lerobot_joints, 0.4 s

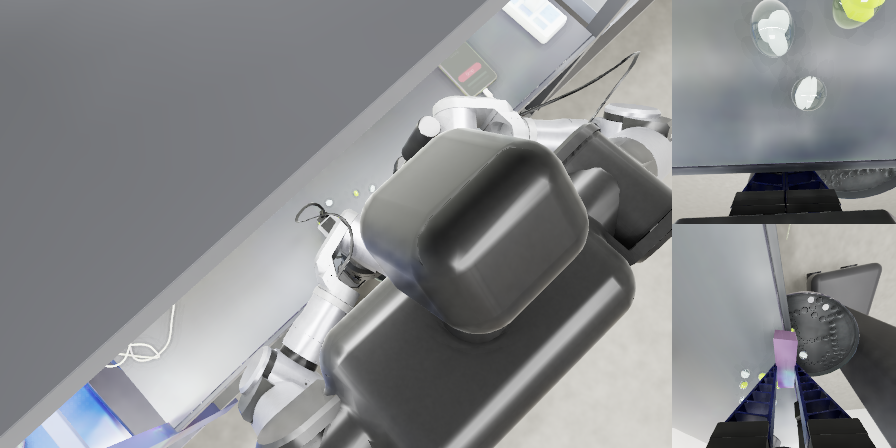R joints -2 -43 30 -132 -37 88 55, 183 -164 29, 2 14 -99, -99 14 0, 26. L joints -26 8 -65 -94 19 94 16, 150 -25 -52, 0 -1 -100, 0 -100 1, 2. Camera 75 129 1209, 14 -14 -98, -69 -73 0
{"right_j1.pos": -1.8, "right_j2.pos": -43.1, "right_j3.pos": 30.2, "right_j4.pos": -131.7, "right_j5.pos": -37.4, "right_j6.pos": 87.8, "right_j7.pos": 55.5, "right_grip.pos": 25, "left_j1.pos": -26.1, "left_j2.pos": 8.3, "left_j3.pos": -64.8, "left_j4.pos": -94.4, "left_j5.pos": 19.0, "left_j6.pos": 93.7, "left_j7.pos": 15.7, "left_grip.pos": 2}

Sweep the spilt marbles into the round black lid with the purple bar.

{"right_j1.pos": -3.8, "right_j2.pos": -44.3, "right_j3.pos": 32.1, "right_j4.pos": -131.5, "right_j5.pos": -38.9, "right_j6.pos": 87.9, "right_j7.pos": 50.7, "right_grip.pos": 0, "left_j1.pos": -26.1, "left_j2.pos": 8.3, "left_j3.pos": -64.9, "left_j4.pos": -94.3, "left_j5.pos": 19.0, "left_j6.pos": 93.7, "left_j7.pos": 15.7, "left_grip.pos": 0}
